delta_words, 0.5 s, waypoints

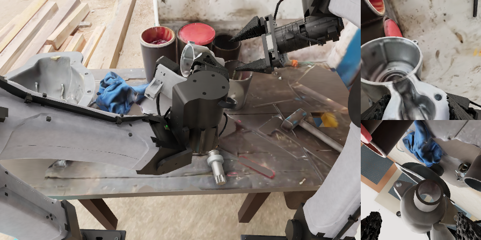R 129 336 465, -84 50 21, 12 54 -83, 69. L 42 316 397, 8 4 100, 32 -95 1, 48. Camera 567, -1 78 63, 100 1 0

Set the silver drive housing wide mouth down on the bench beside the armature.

R left 7 up 13 near 11 tipleft 3 open 1 L left 3 up 12 near 2 tipaway 1 tipright 3 close 43
